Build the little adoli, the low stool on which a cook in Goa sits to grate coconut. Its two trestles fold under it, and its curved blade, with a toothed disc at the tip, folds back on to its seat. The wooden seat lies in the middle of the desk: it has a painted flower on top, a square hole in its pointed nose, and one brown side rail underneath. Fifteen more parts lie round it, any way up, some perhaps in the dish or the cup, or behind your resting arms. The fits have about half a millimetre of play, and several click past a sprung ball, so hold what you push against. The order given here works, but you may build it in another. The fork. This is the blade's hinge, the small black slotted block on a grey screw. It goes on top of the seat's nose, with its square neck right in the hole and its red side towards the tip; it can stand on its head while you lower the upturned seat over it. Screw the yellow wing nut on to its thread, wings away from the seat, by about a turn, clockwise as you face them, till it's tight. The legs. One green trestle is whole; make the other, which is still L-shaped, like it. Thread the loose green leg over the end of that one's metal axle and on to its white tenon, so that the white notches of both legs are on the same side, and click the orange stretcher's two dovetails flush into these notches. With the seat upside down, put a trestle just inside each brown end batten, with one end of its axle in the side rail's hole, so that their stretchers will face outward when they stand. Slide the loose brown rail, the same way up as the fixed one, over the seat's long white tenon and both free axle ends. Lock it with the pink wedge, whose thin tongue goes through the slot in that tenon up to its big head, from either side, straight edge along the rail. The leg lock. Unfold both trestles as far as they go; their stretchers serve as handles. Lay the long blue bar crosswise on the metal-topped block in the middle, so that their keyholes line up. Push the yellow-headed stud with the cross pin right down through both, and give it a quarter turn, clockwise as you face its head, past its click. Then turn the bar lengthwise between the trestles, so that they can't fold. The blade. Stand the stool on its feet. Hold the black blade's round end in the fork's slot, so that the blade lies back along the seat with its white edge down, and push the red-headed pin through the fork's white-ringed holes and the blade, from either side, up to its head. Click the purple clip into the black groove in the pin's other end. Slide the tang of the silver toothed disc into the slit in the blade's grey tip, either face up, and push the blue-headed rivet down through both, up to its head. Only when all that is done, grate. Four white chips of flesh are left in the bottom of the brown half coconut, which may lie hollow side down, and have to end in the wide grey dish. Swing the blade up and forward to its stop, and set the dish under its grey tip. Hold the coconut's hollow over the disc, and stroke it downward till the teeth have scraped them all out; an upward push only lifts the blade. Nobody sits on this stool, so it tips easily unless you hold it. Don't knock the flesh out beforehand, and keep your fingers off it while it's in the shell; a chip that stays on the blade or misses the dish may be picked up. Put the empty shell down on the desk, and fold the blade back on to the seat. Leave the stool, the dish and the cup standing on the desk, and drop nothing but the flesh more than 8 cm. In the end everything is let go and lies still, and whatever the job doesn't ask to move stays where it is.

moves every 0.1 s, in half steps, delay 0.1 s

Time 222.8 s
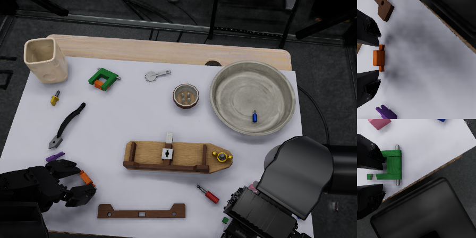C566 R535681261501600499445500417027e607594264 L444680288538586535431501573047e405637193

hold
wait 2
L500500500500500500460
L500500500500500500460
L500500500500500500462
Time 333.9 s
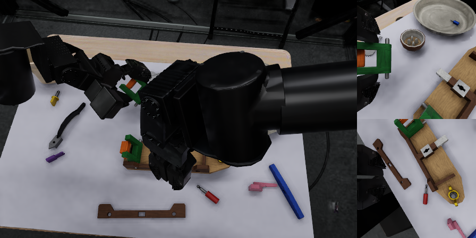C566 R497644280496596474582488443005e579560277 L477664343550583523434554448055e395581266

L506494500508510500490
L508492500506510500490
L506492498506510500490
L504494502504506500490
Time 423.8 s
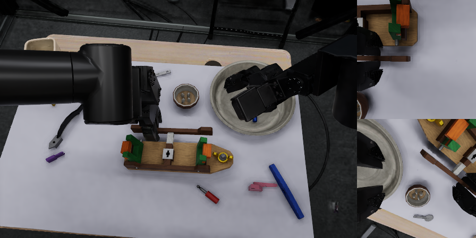C566 R536661337462588528454456577032e612566261 L487675319514599498508500600010e420570283

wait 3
L498502504
L498502506
L498502504
hold
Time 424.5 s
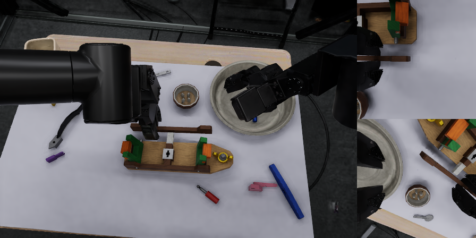C566 R536661337462588528454456577032e612566261 L486675320514599499508500600010e420570283

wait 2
L502502496498498502491
L502502494
L502502496
hold
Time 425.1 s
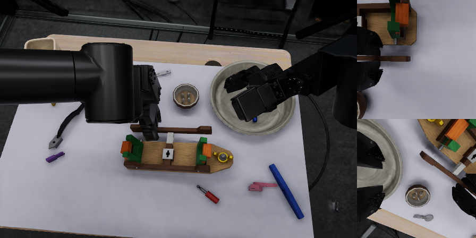C566 R536661337462588528454456577032e612566261 L486675319513599498508501600010e421570283

hold
hold
L504498500
L504498502500502498491
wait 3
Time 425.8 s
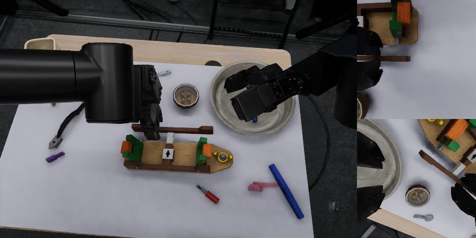C566 R536661337462588528454456577032e612566261 L487675320514599498509501600010e421570283

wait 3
L500498498
L500498496
L500500496
L500500496
L498500494
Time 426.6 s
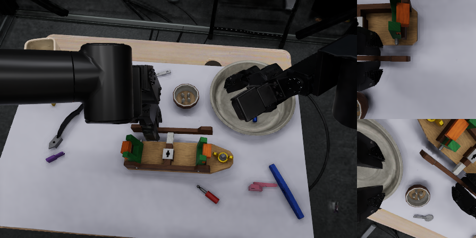C566 R536661337462588528454456577032e612566261 L487675319514599498508501600010e420570283

L499500490
L500498492
L502498494
L502498492
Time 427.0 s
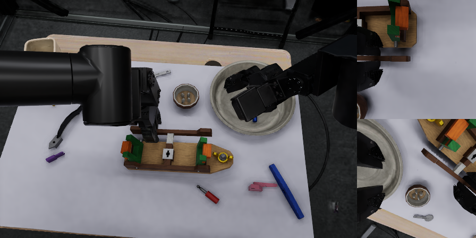C566 R536661337462588528454456577032e612566261 L486675318514599498508501600010e420570282

L502498492
L502500490
L501498490
L500498492
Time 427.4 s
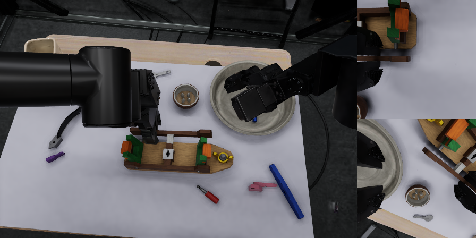C566 R536661337462588528454456577032e612566261 L486675317514599498508500600010e419570282

L502498492
L502498492
L502500492
L500500494
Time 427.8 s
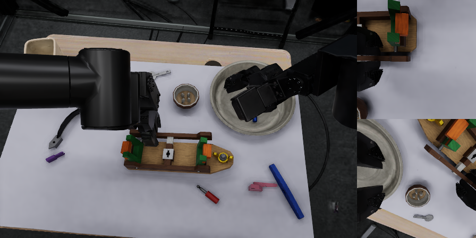C566 R536661337462588528454456577032e612566261 L486675315514599498508501600010e419570282

L500498492
L500498492
L502498492
L502498492
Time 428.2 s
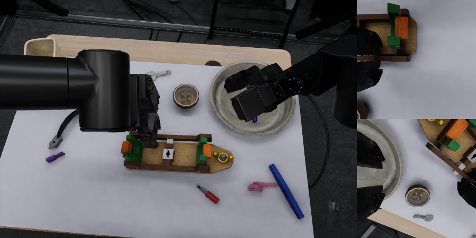C566 R536661337462588528454456577032e612566261 L486675314514599498508501600010e418570282

L500500494
L500500492
L500500492
L502500492
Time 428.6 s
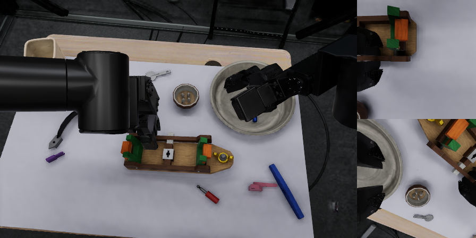C566 R536661337462588528454456577032e612566261 L486675313514599498508500600010e418570282

L502500494
L502500496
L502500496
L502500496
L502500496
L502500496
L502500496
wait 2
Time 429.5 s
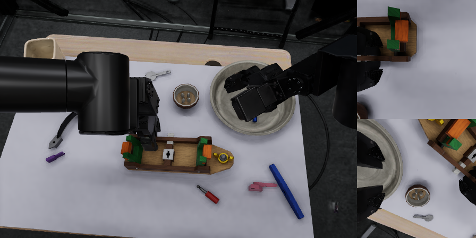C566 R536661337462588528454456577032e612566261 L486675313514599498508501600010e417570281

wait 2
L500500496
L498500494
L498500492
L496500492
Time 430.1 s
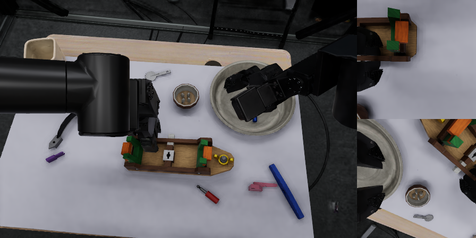C566 R536661337462588528454456577032e612566261 L486675311514599498509500600010e417570281

L498500492
L498500494
hold
hold
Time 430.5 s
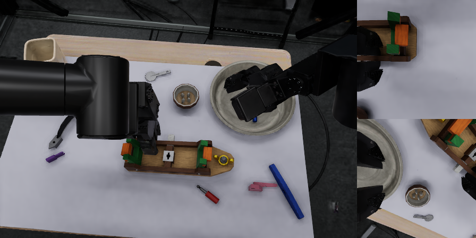C566 R536661337462588528454456577032e612566261 L486675310514599498509501600010e417570281

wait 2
R478476463502490494500
R458450426504480490500
R444434409505474488500
R448436411505474488500
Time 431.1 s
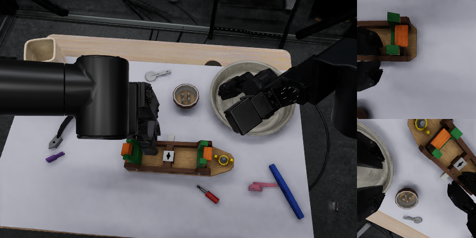C566 R530654325465590525443458571032e612561259 L486675310514599498509501600010e417570281

R446436413507474488500e501470486
R446436411507474488500e499472490
R444436409507474488475
R446436411507474488475
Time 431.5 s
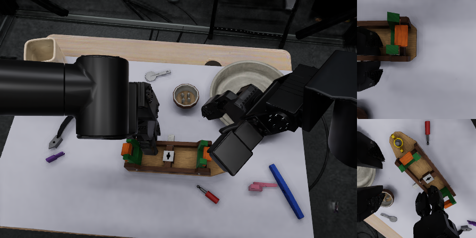C566 R521643309468592523430461560029e611554257 L486675310514599498509501600010e417570281

R450452423505474488481
R455470438505476488494
R466482454504482490500e475488515
R467514470504482492500e469504528
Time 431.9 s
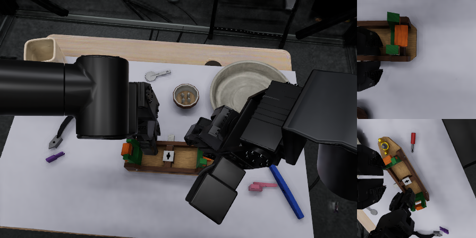C566 R511635295473594520418466546005e605547258 L486675310514599498509501600010e417570281

R461546480504480492500
R463564480503478488500
R479542489500488492500
R478540491500488494500
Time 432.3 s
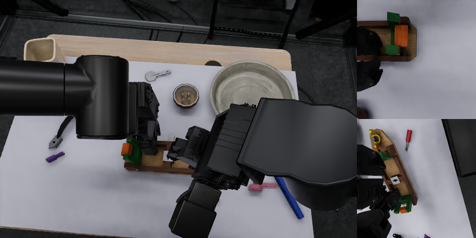C566 R504643290476595520410471533005e596547265 L486675310514599498509501600010e417570281

R468550490504484492500
R465564484503480488500
R476544491500486492500e461526528
R476542493502486494500e463532526
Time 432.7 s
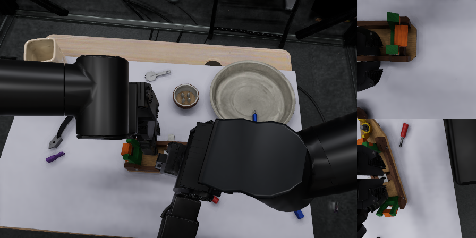C566 R498653288480596519405476522005e585550272 L486675310514599498508501600010e417570281

R469554488502484492500
R467560482502482490500
R476544491502488492500
R486538497500492494500e481540515
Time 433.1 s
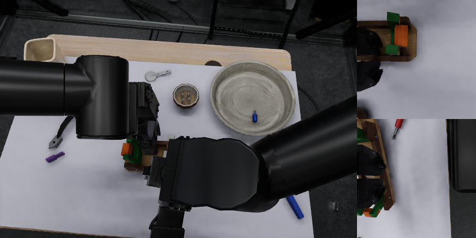C566 R492663285483597519402481510005e576555276 L486675310514599498508501600010e417570281

R492536504e495548514
R494536500498498500500
R496528502
R498524502500498498500
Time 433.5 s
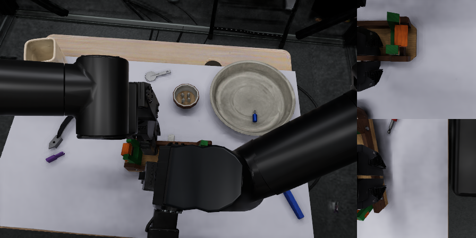C566 R490669286484597518402482507005e573562279 L486675310514599498508501600010e417570281

R498518502e504536506
R496516502502498498500e510540504
R496516498
R496514500
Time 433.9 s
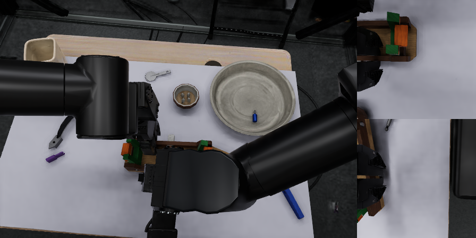C566 R490673286485597519401484505005e573568280 L486675310514599498508501600010e417570281

R498514504500498500500
R498510502e506522502
R500504502e508520500
hold
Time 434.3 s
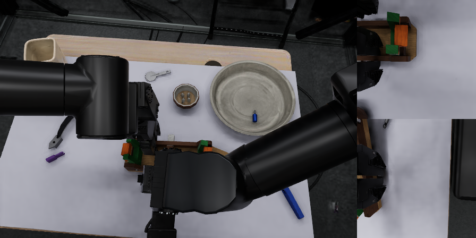C566 R489675286485597519401484504005e573570280 L486675310514599498508501600010e417570281

hold
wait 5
R502500504
R503500510
R503500514
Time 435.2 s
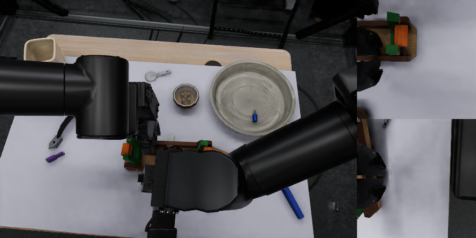C566 R489675286485597519401484504005e574572280 L486675310514599498508501600010e417570281

R503498516e514518499
R503498510e512518499
hold
hold
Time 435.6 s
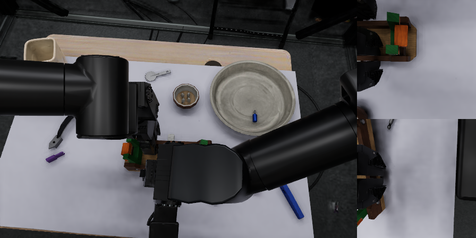C566 R490675289485597519401484504005e576573280 L486675310514599498508500600010e417570281

hold
L500500496
L498500492
L499500490
L501500488
L501500490
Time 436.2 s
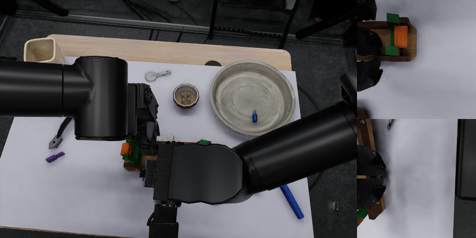C566 R490675289485597519401484504005e576573280 L486675310514599499508500600010e416570281

L502500492
L502500492
L502500492
L502500492
L502500492
L502500492
L502500494
L502500494
L502500494
L502500494498500500516
L502502494498500500516
L502502496500500500513
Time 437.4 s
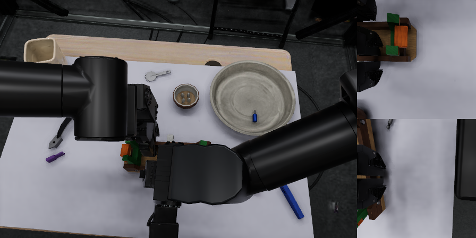C566 R490675288485597519401484504005e576573280 L486675309514599498508501600015e416570281

L502500502502500500506
L502500506
L500500506
L500500506
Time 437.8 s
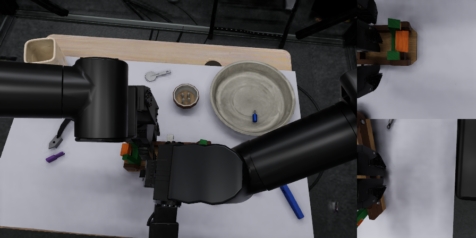C566 R490675289485597519401484504005e576573280 L486675308514599498508501600025e416570281

L500500506
L500500506
L500500506
L500500506
L500500504
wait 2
L498488504
L498476506
L498468506
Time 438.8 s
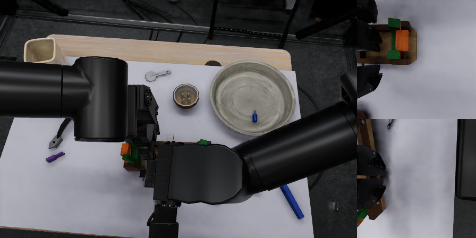C566 R490675289485597519401484504005e576574280 L486674309514599498508501600025e416570281

L496468504
Re508522500 L496468504
Re510526499 L498480502
R498504496 L499486510
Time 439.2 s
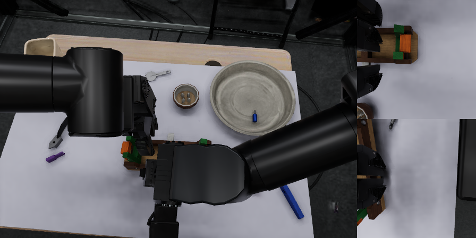C566 R490675289485597520401484504005e577575280 L485668310514599499508500600025e415566280

R498502494 L499486518
R500502494 L501484528
R500502494 L503484526
R500502494e506520498 L501486526
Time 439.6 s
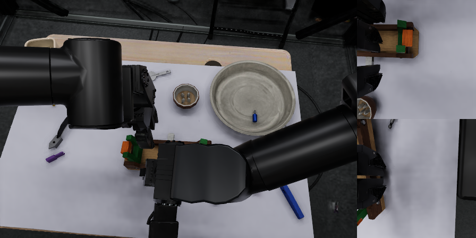C566 R490675289485597519401484504005e578577280 L485665314514599498508501600025e416564280

R500502494e508522498 L501490520
R500490492 L501492516
R500476494 L501492516
R500470494 L501490518
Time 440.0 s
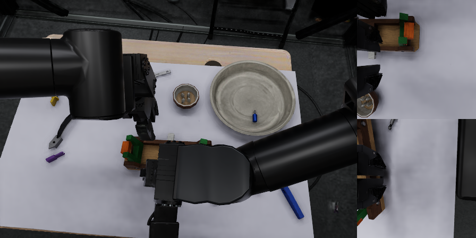C566 R490674289485597519401484504005e579578279 L485663317514599498508500600025e417563280

R502470494 L501490518
R502470494e512502497 L501490518
R502470492e512504497 L501490518
R499472490 L501490518
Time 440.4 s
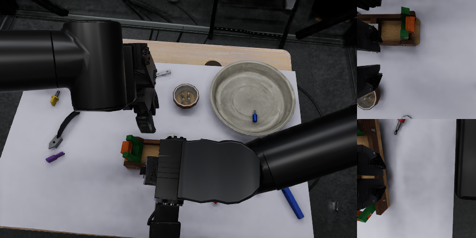C566 R491667289485597519401484504005e581576279 L486660321514599499508500600025e418562280

R500472492 L501492516
R502470496500498498500 L499496510
R504470496500496498500
R504470496e514494495
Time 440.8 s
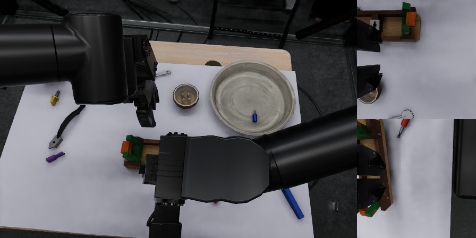C566 R491662288486597519401485504005e583575278 L486659324514599499508500600025e419561281

R506470498500496500500e516496495
R502470496500494500500
R504470496500494500500
R502480498
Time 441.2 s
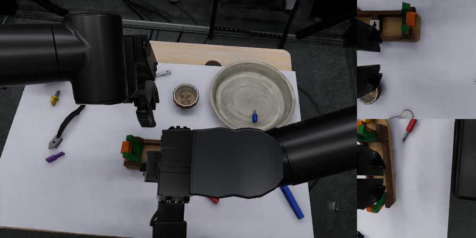C566 R492656288485597519401485500005e585573277 L486659324514599499508500600025e419561281

R512488497498490498500
R522490493498482496500
R526486499500482496500
R522486499500484498500
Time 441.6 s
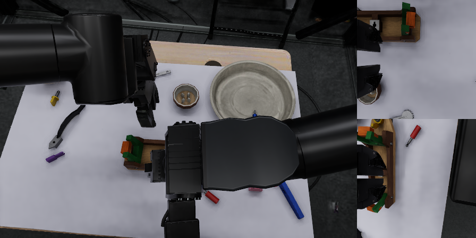C566 R496653287485597517401486492005e589570276 L486659324514599499508500600025e419561281

R524492499498482498530
R526496499498480496530
R530496500500480496524
R524496499500484498510
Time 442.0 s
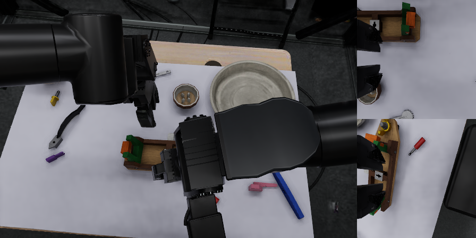C566 R501652286485598514404489476031e594567273 L486659324514599499508500600025e419561281

R524500499498484496500
R526500497498480496500
R530500500500478496500e518504491
R524500499500482496500e514508493
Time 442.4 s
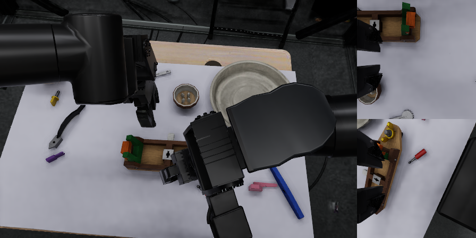C566 R506652286486598512407491465034e596566272 L486659324514599499508500600025e419561281

R522500497498484498500
R526500497498480498500
R530500500498478496500
R524500499500484496500
